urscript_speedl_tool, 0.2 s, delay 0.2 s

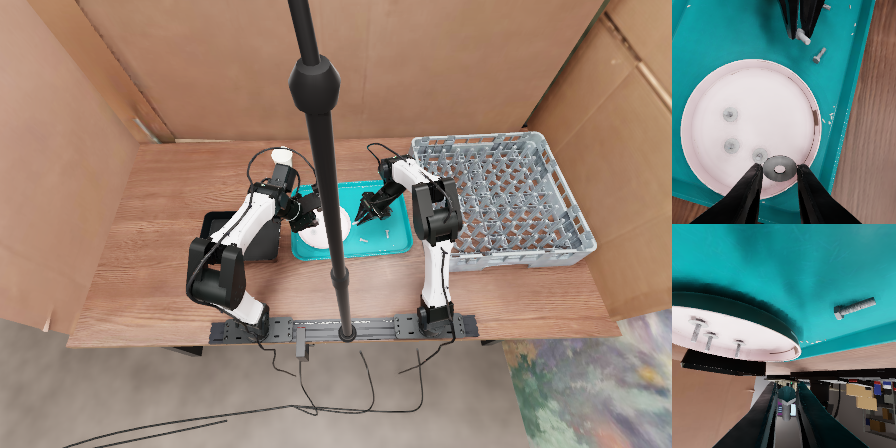R 60 909 515, -64 70 -32, 55 13 -82, 10. L -82 847 484, 51 84 17, 35 -2 -94, 20. Camera 989, -1 87 49, 100 2 0

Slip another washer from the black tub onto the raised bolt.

speedl(in_tool([-0.005, 0.001, 0.000, -0.02, -0.01, 0.02]), a=5) # right
rq_move(255) # right
speedl(in_tool([0.079, 0.026, 0.064, -0.01, 0.15, 0.06]), a=5) # left
rq_move(228) # left
